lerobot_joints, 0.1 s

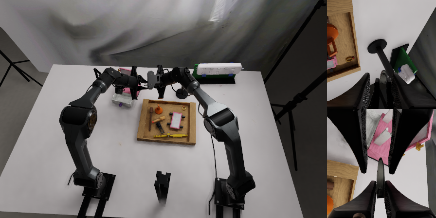R joints 31 128 -117 27 47 -83, 466 79 177, 30 59 -75, 90 8 42, 10. L joints 0 115 -86 -52 48 -62, 459 116 179, 36 -63 -69, 91 6 41, 25. Camera -119 -6 930, 51 2 -86, 5 -100 0
{"right_j1.pos": 30.9, "right_j2.pos": 128.4, "right_j3.pos": -117.1, "right_j4.pos": 26.9, "right_j5.pos": 47.1, "right_j6.pos": -83.2, "right_grip.pos": 10, "left_j1.pos": 0.0, "left_j2.pos": 115.1, "left_j3.pos": -86.2, "left_j4.pos": -52.0, "left_j5.pos": 48.4, "left_j6.pos": -62.4, "left_grip.pos": 25}

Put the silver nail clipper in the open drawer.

{"right_j1.pos": 30.9, "right_j2.pos": 128.4, "right_j3.pos": -117.1, "right_j4.pos": 26.9, "right_j5.pos": 47.1, "right_j6.pos": -83.2, "right_grip.pos": 0, "left_j1.pos": -0.6, "left_j2.pos": 115.8, "left_j3.pos": -85.7, "left_j4.pos": -52.7, "left_j5.pos": 45.9, "left_j6.pos": -61.2, "left_grip.pos": 24}
